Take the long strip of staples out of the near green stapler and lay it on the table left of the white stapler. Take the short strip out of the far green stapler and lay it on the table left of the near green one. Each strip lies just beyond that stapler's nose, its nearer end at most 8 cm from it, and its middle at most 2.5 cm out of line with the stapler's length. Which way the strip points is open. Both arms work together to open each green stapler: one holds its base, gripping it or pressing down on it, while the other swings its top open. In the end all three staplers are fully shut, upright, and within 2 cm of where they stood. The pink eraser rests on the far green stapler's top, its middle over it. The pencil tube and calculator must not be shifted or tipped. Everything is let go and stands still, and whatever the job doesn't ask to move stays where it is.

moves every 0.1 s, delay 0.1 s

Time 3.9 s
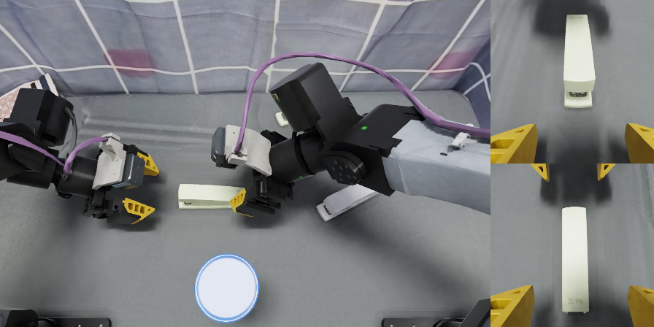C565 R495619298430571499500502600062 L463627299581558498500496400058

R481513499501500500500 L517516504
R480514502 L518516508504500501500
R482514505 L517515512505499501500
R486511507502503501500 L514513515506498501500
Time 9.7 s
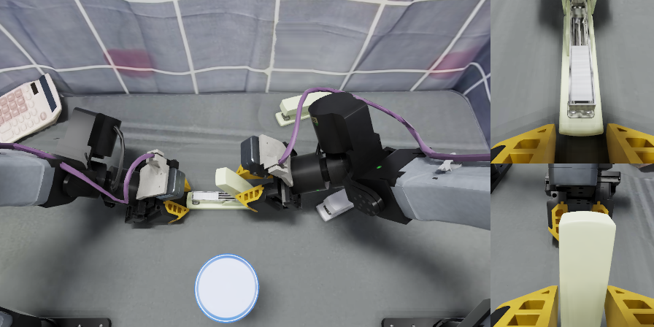C565 R497621297410545497497500600028 L475638299581558498500498400031

R514507500
R512508500498502498500
R510508500498502497500 L498501499
R510508500498502497500
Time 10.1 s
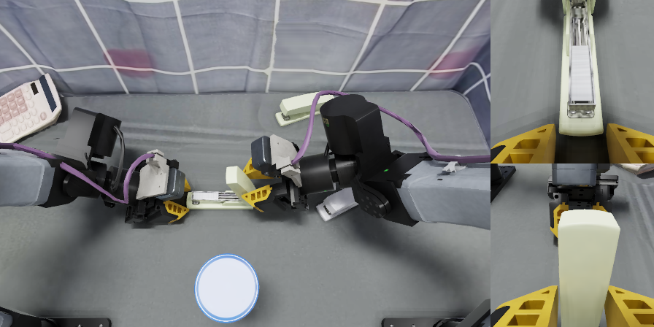C565 R499621297409541497497500600028 L475638299581558498499498400031

R509508500497502496500
R509508500497502496500
R509508500498502496500
R508508500498502496500
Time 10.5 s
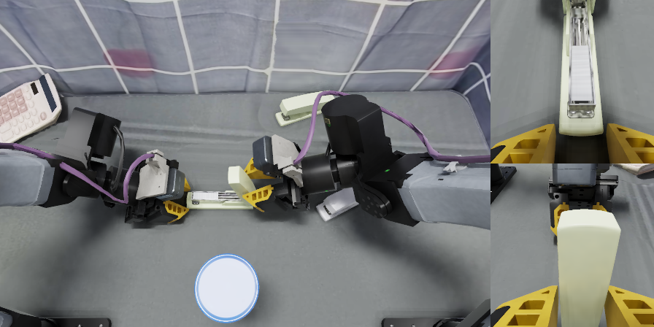C565 R499621297409541497496500600028 L475638299581558498499498400031

R506506500498502497500
R505506500498502497500
R505506500498502496500
R504506500498502496500
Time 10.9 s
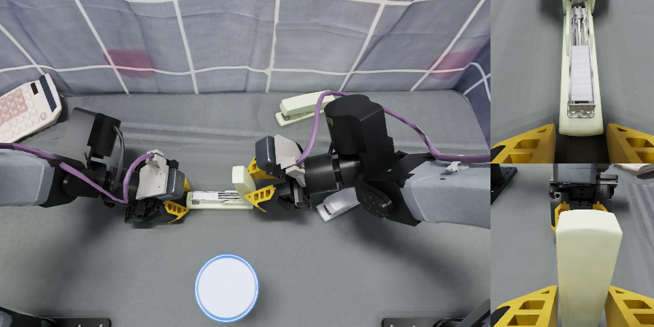C565 R500621297409540497496500600028 L475638299581558498499498400032

R504506500498502496500
R503506500498502496500
R503506500499502497500
R502506500499502497513 L499500499499500500514
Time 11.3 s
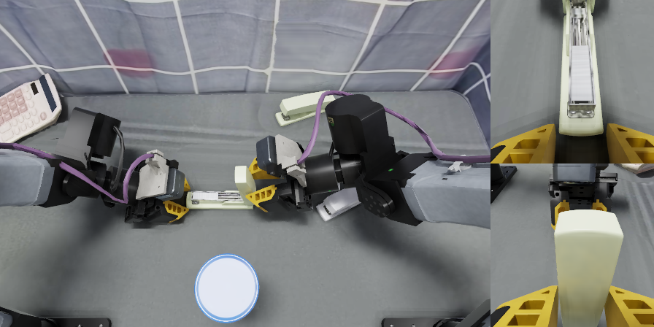C565 R501621297409541497497500600028 L475638299581558498499498400032

R502505500499501498513 L499500499499500500509
R499500499500500500508 L500501500499499501505
R494491500502498504500 L500500502
R493489500503497505500
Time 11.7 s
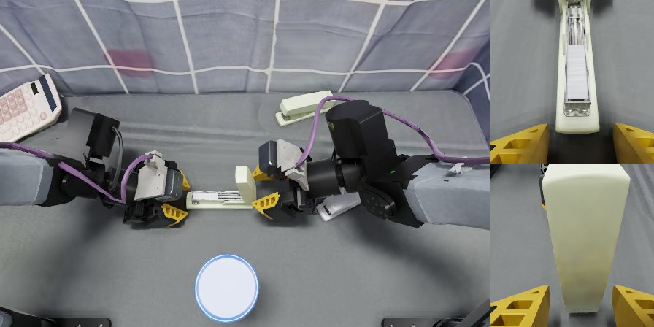C565 R503625297412548499501504600040 L474638299582558497499498400041

R493489500502497505500
R493489501502497505500
R496489501502498504500 L501496501
R500489502502498504500 L501493501
R507488502502499503500 L500484501500499503500
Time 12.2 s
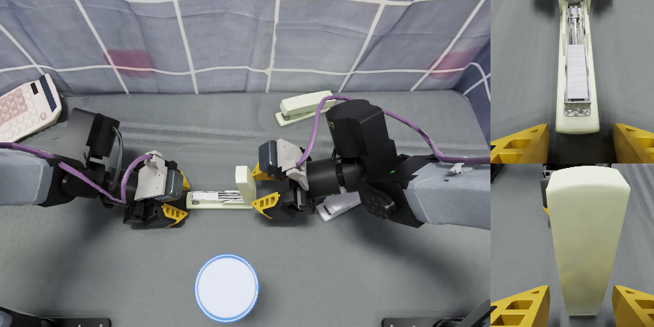C565 R503624297411546498500504600040 L474638299582558497499498400041

R513487502502499502500 L500474501500499504500
R518483502 L504467502501499506500
R521482498501498499500 L511459505503500505500
R515481495499497495500 L520461508505501504500
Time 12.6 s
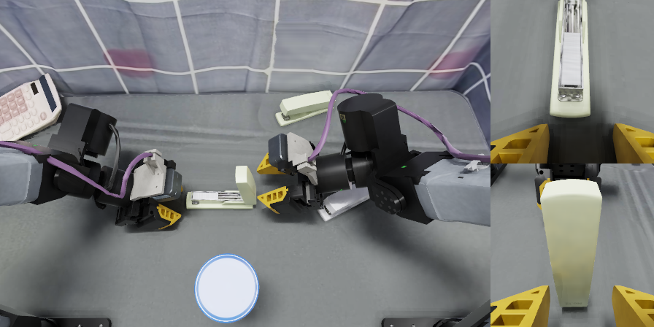C565 R506621299410544501501501600040 L471636297575566497502493400041

R510480494499497493500 L526468507505502504500
R500480495499498492500 L524479506504501501500
R495484494498499492500 L521485508504500499500
R495491495498500492500 L518486510505500496500
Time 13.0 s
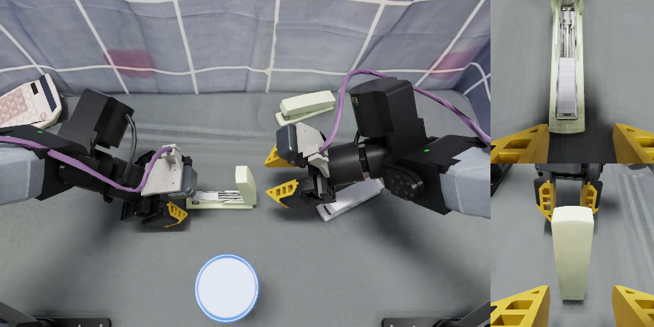C565 R508615299412548499499500600040 L475633296567574495501493400041

R495495495498500493500 L518485512506500494500
R499496497499501495500 L518484512506501492500
R500496499499501496500 L518483512506501491500
R500495499 L518482511506502491500
